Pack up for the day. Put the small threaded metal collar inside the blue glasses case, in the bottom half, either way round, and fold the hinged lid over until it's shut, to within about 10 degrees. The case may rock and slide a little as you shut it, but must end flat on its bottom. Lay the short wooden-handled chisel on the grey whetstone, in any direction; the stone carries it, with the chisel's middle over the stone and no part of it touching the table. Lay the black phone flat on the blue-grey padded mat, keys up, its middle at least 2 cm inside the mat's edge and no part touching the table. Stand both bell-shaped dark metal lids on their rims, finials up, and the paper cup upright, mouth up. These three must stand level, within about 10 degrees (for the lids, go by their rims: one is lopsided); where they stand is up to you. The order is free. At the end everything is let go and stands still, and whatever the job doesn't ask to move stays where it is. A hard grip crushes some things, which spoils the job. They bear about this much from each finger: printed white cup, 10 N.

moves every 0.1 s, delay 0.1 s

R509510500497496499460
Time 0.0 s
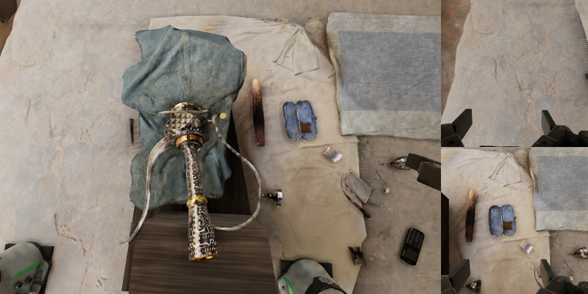C578 R582574260501587548600500497088e559529110 L318577269503589546600498496088e327529119

R519520500493493497460
R529530500490489496460
R536536501488487495465
R537535502488487496481
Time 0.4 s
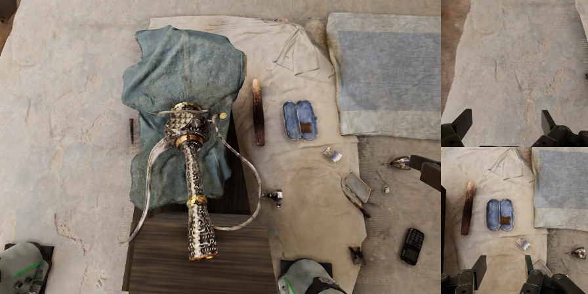C578 R587581259500591542600497506045e561525113 L318577269503589546600498496088e327529119

R537533504488487495488
R538531505488487495500
R537529505489487494500
R535531502489487494500
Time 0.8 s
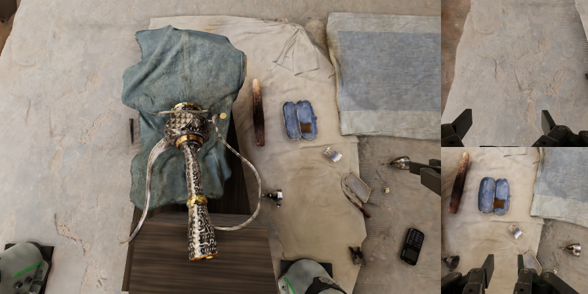C578 R597594258499595530598494521033e564516123 L318577269503589546600498496088e327529119

R533533499489487494500
R531536496489487495500
R523524499492490496500
R521525496492491496500
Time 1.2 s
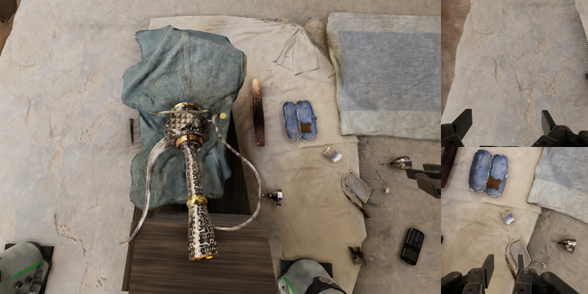C578 R605605255500598519594494532033e567511132 L318577269503589546600498496088e327529119

R520527493492490496500
R521533489492488495500
R517526492494491496500
R515530489494491497500
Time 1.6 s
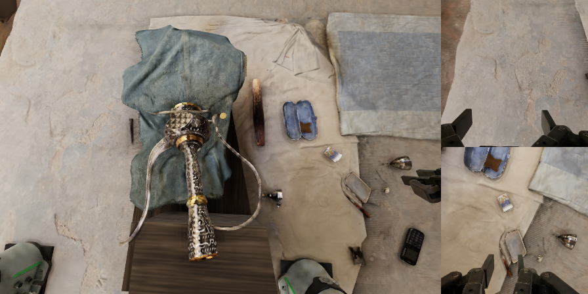C578 R609612252502599512591493540033e569508137 L318577269503589546600498496088e327529119

R514533485494491497500
R515539481493490496500
R512531485495492497500
R511532483495492497500
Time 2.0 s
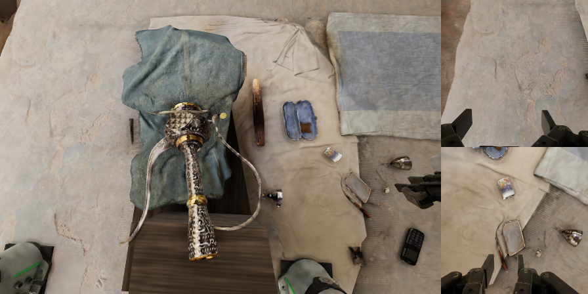C578 R612622248504600505588494548033e570506143 L318577269503589546600498496088e327529119

R512533480495491496500
R513538476494491496500
R511530480495493497500
R510532479495493497500
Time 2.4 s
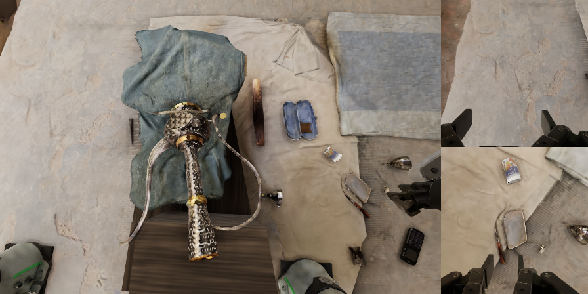C578 R614631242506600499584495554033e571504148 L318577269503589546600498496088e327529119

R511534478495492497500
R512539475494491497500
R509531480495493498500
R509532479495493498500
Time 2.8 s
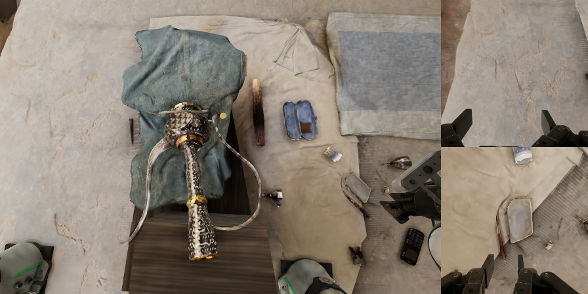C578 R616641236509599494580497560033e572503154 L318577269503589546600498496088e327529119

R510530480495492497500
R510531480496492497500
R508529480496493498500
R506521486497495499500
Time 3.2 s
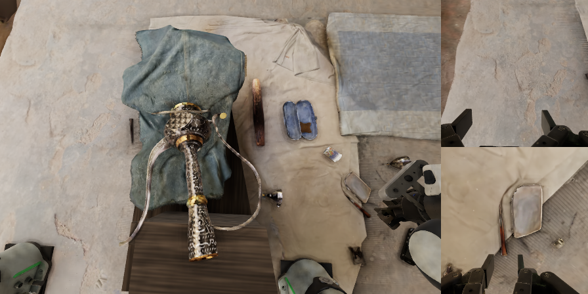C578 R618649231512599489576498565033e573502162 L318577269503589546600498496088e327529119

R506517488498496499500
R506514490498496499500e508500511
R506512490499496499500
R504511491499497499500
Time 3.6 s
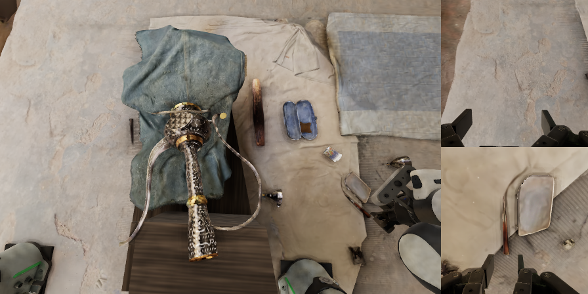C578 R619653228513598486573499568033e575501167 L318577269503589546600498496088e327529119

R501511494
R500511495500497500500
R500511495499498499500
R500511494
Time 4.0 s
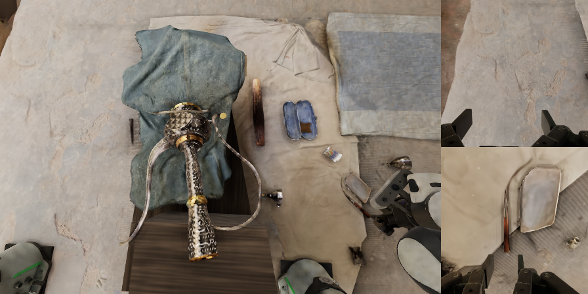C578 R620656226514598486572500570033e576501169 L318577269503589546600498496088e327529119

R500508496
R500506498
R500504499
R500502499
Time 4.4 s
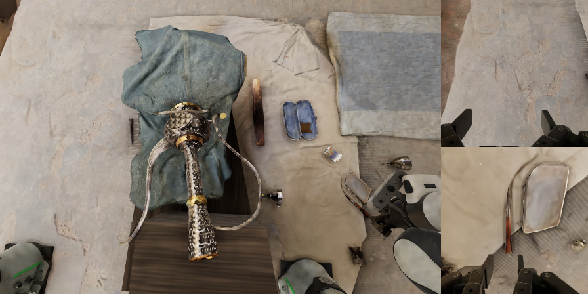C578 R620657225514598484571501570033e576501172 L318577269503589546600498496088e327529119

hold
hold
hold
hold
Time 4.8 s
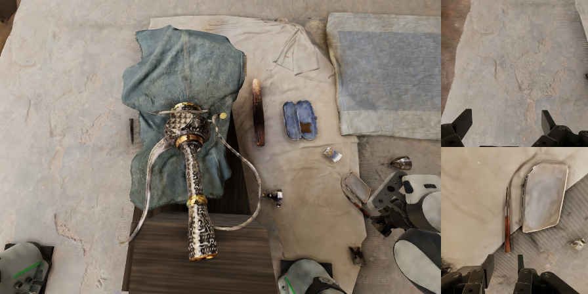C578 R621657225515598485571500570033e577501172 L318577269503589546600498496088e327529119

R498501500
hold
hold
hold
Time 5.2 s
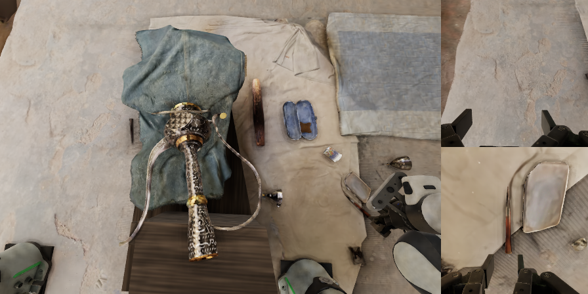C578 R620658225515598485571500570033e577501172 L318577269503589546600498496088e327529119

hold
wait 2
R500512502
R499524504501501500500
R500530502
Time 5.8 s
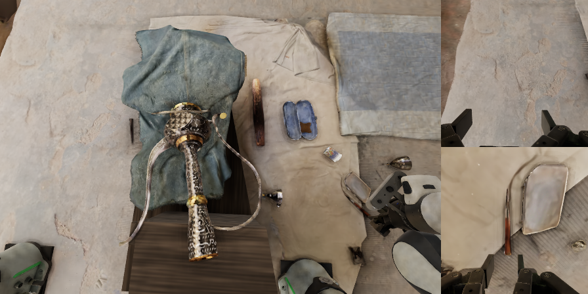C578 R620659226515598487572498570033e577502175 L318577269503589546600498496088e327529119

R502533499
R504528497
R507521499
R509512501
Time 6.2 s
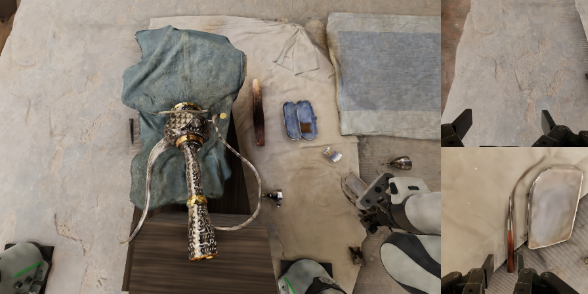C578 R618668225514598487572499569033e580503185 L318577269503589546600498496088e327529119

R509505503
R508501504
R507499504
R506499504
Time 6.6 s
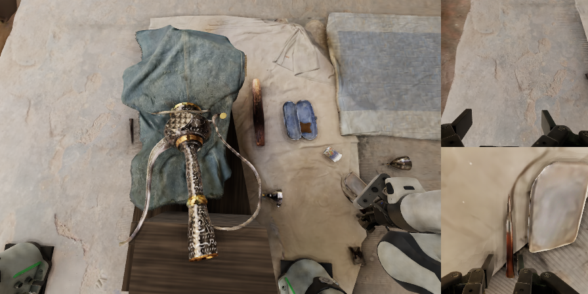C578 R619669225514598486572499569033e581504190 L318577269503589546600498496088e327529119

R505499503
R505499502499500499469
R503500501499500499469
R502501500499500500471
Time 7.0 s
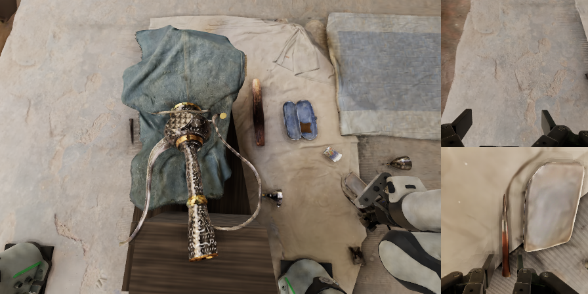C578 R620669226515598487572498569015e581504190 L318577269503589546600498496088e327529119

R501501499499500500488
R501501498499500500492
R501501498499500500492
R501501498499500500492
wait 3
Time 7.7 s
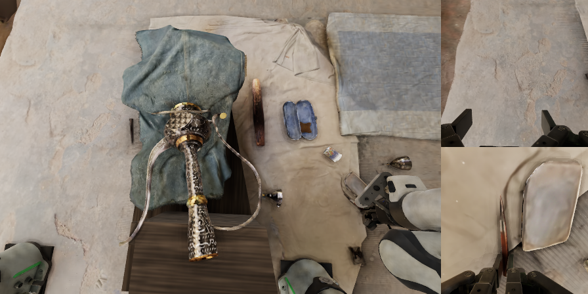C578 R620669226515598486572499569010e581504190 L318577269503589546600498496088e327529119

hold
R503498502
R507495506
R506485506
R503475507
R498464507
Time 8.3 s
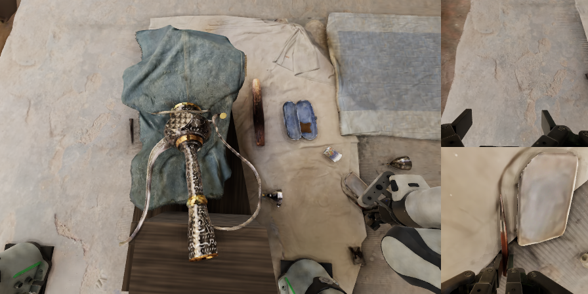C578 R624668225516597483572500569010e580504188 L318577269503589546600498496088e327529119

R494455508503499502490
R490460508504499502490
R488469508505499503490
R486480506506499503490
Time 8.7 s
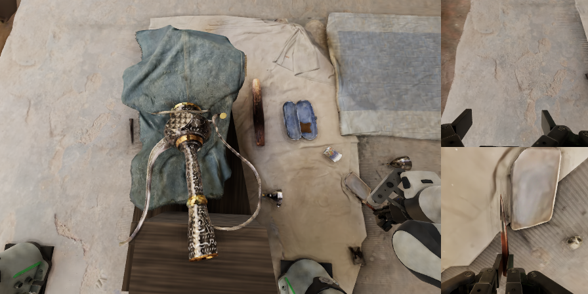C578 R626659226518597482572500569010e579502181 L318577269503589546600498496088e327529119

R485489503505499503490
R485493501504499503490
R486494501504499503490
R489493503504499503490
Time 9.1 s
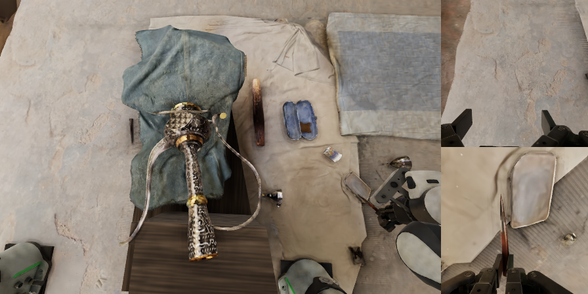C578 R623658226516597483572500570010e577502176 L318577269503589546600498496088e327529119

R492492505504500502490
R497493505503500501490
R500495503
R501498500
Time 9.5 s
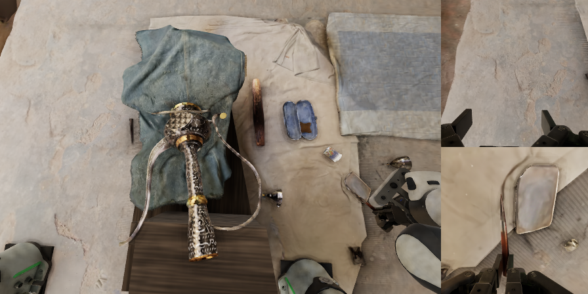C578 R621656228515598486572499570010e577501173 L318577269503589546600498496088e327529119

R502500498
R502501498
R502502499
R502502500
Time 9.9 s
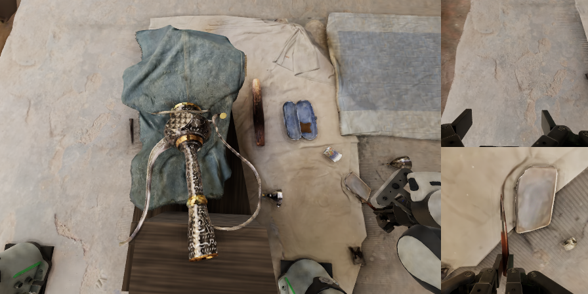C578 R622656227515598486572499570010e576501172 L318577269503589546600498496088e327529119

R502502500
R502502500
R502502500
R502501500
R502501500
R502502513500501500490
R502503526500502500490
R502505537499502499490
R503508542499502498490
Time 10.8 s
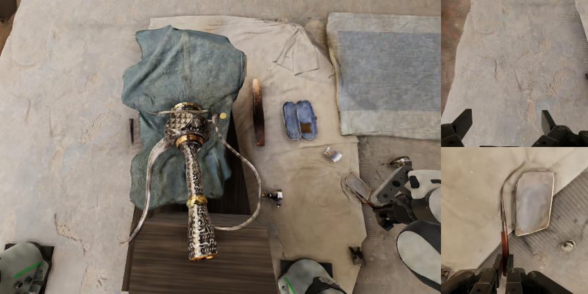C578 R621656231513598487574500568010e576501175 L318577269503589546600498496088e327529119

R504510538498501498490
R505516528
R506519520
R505520514
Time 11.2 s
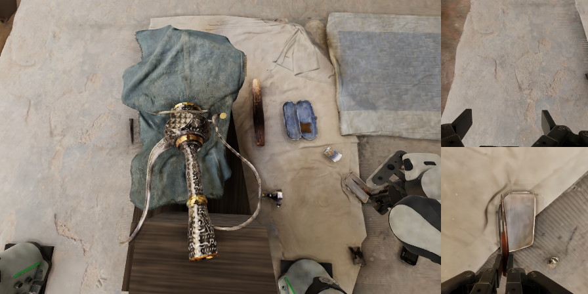C578 R621658239513598485574500567010e577502184 L318577269503589546600498496088e327529119

R505516510
R504513509
R503511509
R502511509
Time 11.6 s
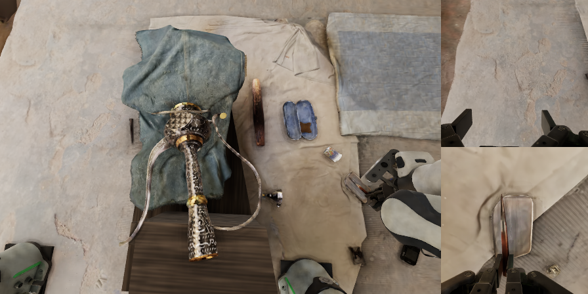C578 R621662240513598484574501567010e578504191 L318577269503589546600498496088e327529119

R502509508
R502509508
R502509508
R502507508
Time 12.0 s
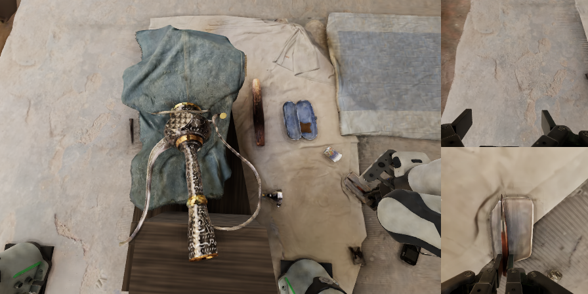C578 R621664240513598484575501567010e578505194 L318577269503589546600498496088e327529119

R502506508
R503504508
R502503508
R502502507501500499516
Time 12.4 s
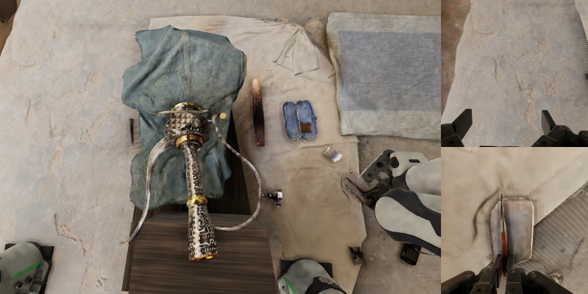C578 R621665240513598484575501567010e578505195 L318577269503589546600498496088e327529119

R502502507501500499516
R502502506501500499516
R502502504500500499506
R502502501
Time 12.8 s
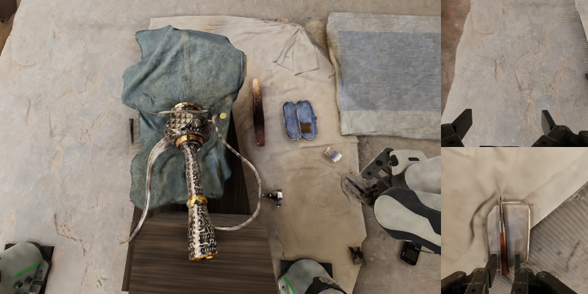C578 R621666242514598485574500567026e578505196 L318577269503589546600498496088e327529119

R502501499
R502500499
hold
hold
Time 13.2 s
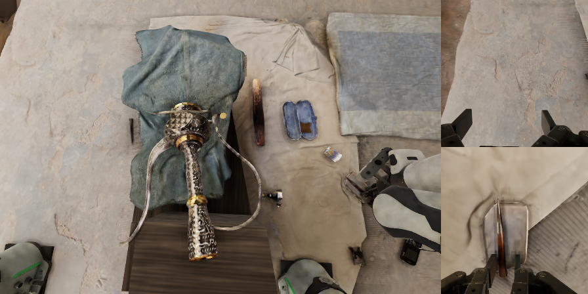C578 R622666242514598485574500567026e578506198 L318577269503589546600498496088e327529119

hold
R498499500
hold
hold
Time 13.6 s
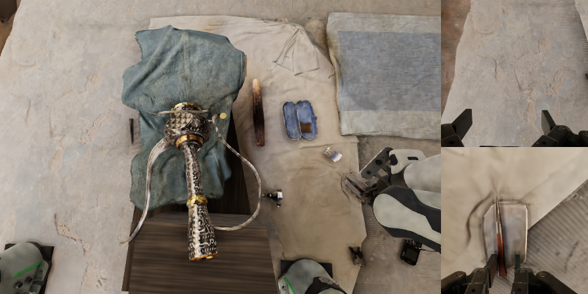C578 R622666242514598485575500567026e578506198 L318577269503589546600498496088e327529119

hold
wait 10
R498484500
R497468501
R508453510501495502518
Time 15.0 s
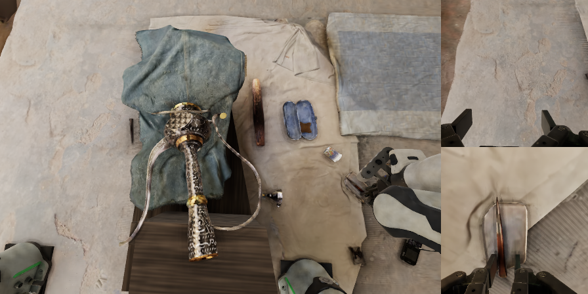C578 R622665242514598484575500566026e578505194 L318577269503589546600498496088e327529119

R520443519503490503518
R532448525503485504517
R538460526503484505500
R539473525502484505500
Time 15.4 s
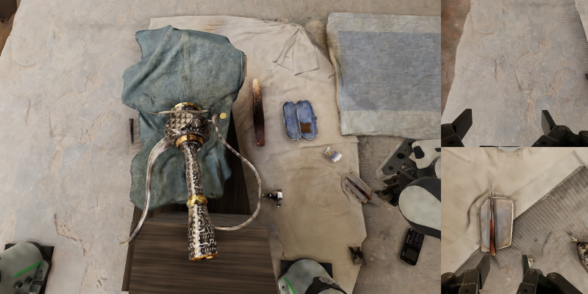C578 R628650248513599490567499575044e577502184 L318577269503589546600498496088e327529119

R540484522501481505500
R541491520501478505500
R536502510501476506500
R531512501500475505500
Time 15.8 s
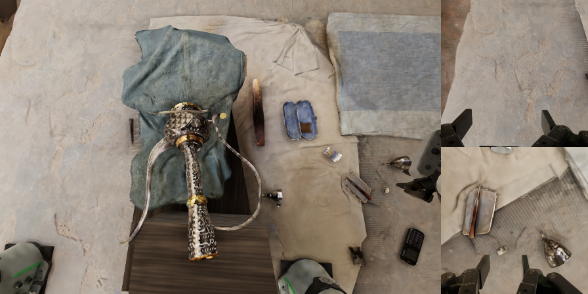C578 R637644254508600496550499587044e578503184 L318577269503589546600498496088e327529119

R521521491500477504500
R513525488500481503500
R507525487501485503500
R504522488501488502500
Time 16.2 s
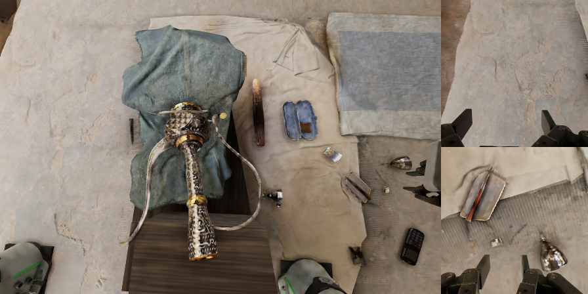C578 R641648251504600498531500595044e579503188 L318577269503589546600498496088e327529119

R503519489501490502500
R503515491501491501500
R503513492501492501500
R503513493501493501500
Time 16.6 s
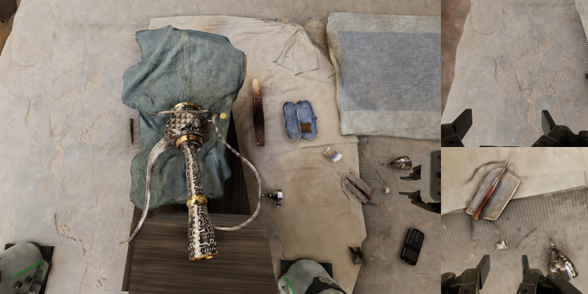C578 R640652247502600500523500597044e580504189 L318577269503589546600498496088e327529119

R503513493501494501500
R504514493501494501500
R504512495500495500500
R505510497500497500500
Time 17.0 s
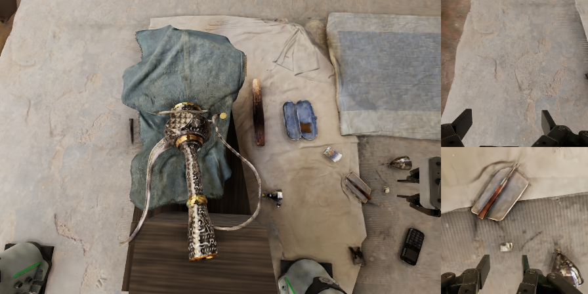C578 R640654245500600501518499598044e580504189 L318577269503589546600498496088e327529119

R504508499
R505507500
R505507500
R505507500
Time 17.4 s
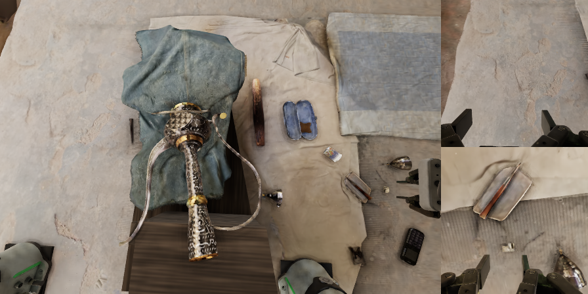C578 R640654245500600501517499598044e580504190 L318577269503589546600498496088e327529119

R504507500
R503505500
R502503501
R502500502
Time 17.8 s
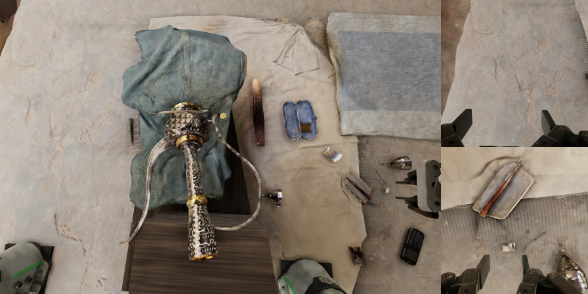C578 R640656244500600501516499599044e581505192 L318577269503589546600498496088e327529119

R502498502
R502497502
R502497502
R501498501
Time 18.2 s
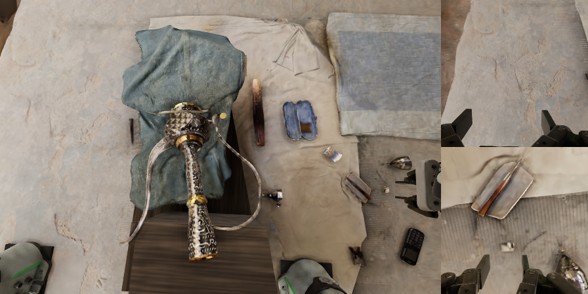C578 R641656245501600501516499599044e581505192 L318577269503589546600498496088e327529119

hold
hold
R498500499
R498500499
hold
